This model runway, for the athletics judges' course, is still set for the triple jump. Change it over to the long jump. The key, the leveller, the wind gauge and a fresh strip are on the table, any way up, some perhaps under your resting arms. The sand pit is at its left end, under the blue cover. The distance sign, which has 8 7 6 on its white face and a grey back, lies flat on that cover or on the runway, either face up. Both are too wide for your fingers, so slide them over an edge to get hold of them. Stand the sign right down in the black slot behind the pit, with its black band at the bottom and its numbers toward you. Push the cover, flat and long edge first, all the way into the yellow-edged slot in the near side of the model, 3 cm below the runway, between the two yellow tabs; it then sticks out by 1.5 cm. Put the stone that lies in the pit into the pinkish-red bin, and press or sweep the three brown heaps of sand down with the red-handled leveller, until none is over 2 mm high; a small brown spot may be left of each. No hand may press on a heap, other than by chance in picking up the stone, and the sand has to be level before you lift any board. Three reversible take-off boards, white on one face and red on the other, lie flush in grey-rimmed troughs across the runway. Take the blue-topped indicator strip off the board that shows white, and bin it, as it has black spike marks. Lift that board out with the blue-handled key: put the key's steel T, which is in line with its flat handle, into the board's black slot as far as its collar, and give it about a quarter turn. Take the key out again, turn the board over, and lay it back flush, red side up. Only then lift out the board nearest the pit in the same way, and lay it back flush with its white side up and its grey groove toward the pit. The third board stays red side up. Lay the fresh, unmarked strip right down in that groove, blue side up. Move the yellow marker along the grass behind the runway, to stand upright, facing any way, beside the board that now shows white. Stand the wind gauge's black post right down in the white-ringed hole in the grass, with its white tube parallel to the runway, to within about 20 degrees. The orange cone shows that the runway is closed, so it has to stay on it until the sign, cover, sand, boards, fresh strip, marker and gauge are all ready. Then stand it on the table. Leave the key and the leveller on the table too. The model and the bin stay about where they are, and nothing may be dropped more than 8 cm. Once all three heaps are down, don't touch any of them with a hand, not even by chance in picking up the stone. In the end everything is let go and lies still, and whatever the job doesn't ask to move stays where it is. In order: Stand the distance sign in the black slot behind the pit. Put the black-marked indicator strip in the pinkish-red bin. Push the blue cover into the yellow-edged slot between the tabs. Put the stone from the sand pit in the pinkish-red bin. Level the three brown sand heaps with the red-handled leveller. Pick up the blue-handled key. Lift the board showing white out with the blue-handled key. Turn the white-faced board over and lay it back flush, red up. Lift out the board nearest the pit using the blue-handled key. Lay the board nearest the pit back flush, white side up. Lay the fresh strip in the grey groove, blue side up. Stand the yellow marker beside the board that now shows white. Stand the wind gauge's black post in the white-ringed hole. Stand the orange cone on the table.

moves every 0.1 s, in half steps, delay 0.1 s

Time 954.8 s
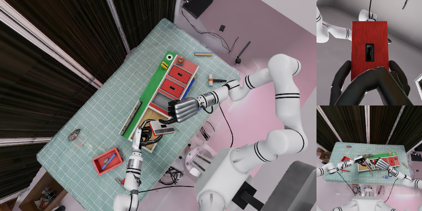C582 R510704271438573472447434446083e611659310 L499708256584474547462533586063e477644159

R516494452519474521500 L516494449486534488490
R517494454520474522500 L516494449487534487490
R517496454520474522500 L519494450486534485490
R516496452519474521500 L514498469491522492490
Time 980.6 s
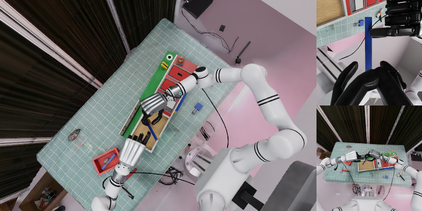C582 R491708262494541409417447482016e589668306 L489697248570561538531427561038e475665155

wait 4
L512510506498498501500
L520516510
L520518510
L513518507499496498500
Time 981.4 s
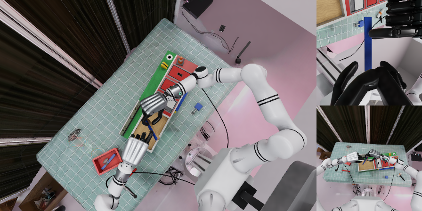C582 R491708262494541409417447482016e589668306 L492699250569562538532427561038e475665155

L508512504
L505510504
L506508505
L509510505
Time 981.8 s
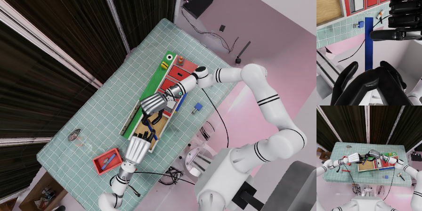C582 R491708262494541409417447482016e589668306 L494701251568562539531427561038e475666155

L506510505
L506510505
L506508505
L505506504500500500464
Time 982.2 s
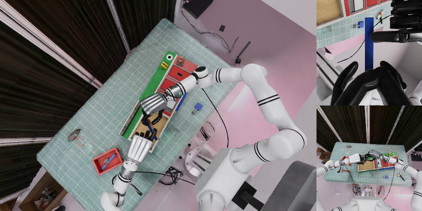C582 R491708262494541409417447482016e589668306 L496703252568562539531427561038e475667155

L501504502500500500464
L500502500498500501493
L500502500497500500493
L500502500499500498493
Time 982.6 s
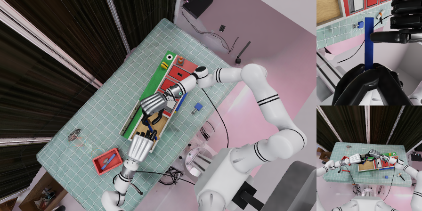C582 R491708262494541409417447482016e589668306 L496703252568562539531427561012e475667156

hold
hold
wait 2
R499500498499500498535
R499500498499500498535
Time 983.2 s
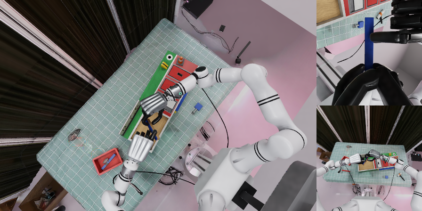C582 R491708262494541409417448482017e589668306 L496703252569562539531427561012e475667156

R500498500500500500523
R500500503502502499507
hold
hold
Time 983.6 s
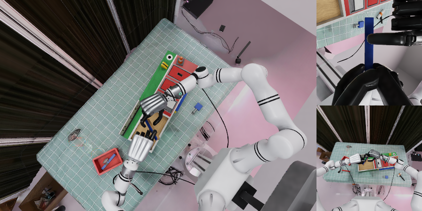C582 R491708262494541409417448482039e589667306 L496703252569562539530427562012e475667156

hold
R502490529
R505478555500502500500
R502482544
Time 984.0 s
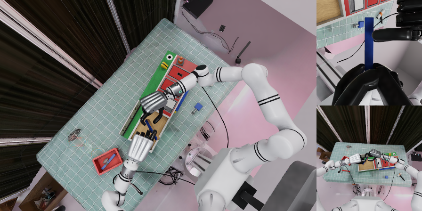C582 R491706268493541409416448483039e590666307 L496703252569562539530427562012e475668156

R508490529499514498507
R515496532495526494507
R518498549490536490506 L511482517501486512493
R518500549490538490500 L520464535503474523493
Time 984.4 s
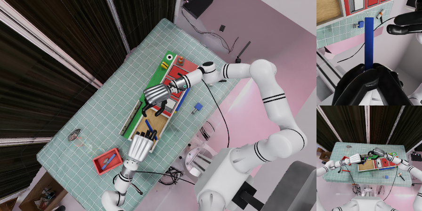C582 R493704273483539410414449494042e596663308 L497703253566563541531428562012e475666155

R518504549489538489500 L523462533500472526493
R516502553487538490500 L518474529498472527493
R515506562486538488500 L518496516495478529493
R513508566483538488500 L518512506493482531493
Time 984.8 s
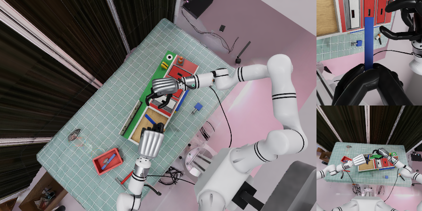C582 R496705284462535415413455520043e610662310 L501697259543574552534433566012e476659148

R511512570483536488500 L514538495493486531493
R508512569483534488500 L512556486493492531493
R506510546488522491500 L506546488493496521493
R503510540488518494500 L506550488492500516493
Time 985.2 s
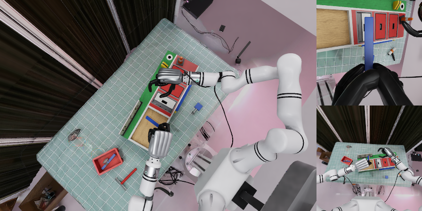C582 R498707299443530424419466547043e617662310 L504705258519583552543445572012e476661144

R503516546489520493500 L503562485493502521493
R504520558487524490500 L504578479490502523493
R503510533492514493500 L501548489493500513493
R501510527494512495500 L502548493493502511493
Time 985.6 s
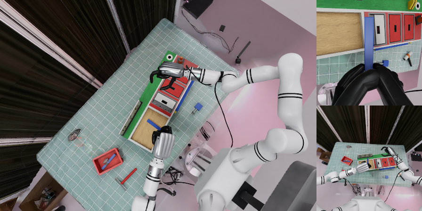C582 R499710308435529430424473559043e617661310 L505716255508587548551455574012e476665144

R501518537494516492500 L501560494494504518493
R501524550490520490500 L502578493490504520493
R500514536492514493500 L505556496493502513493
R501516530495516494500 L504556505491502512493
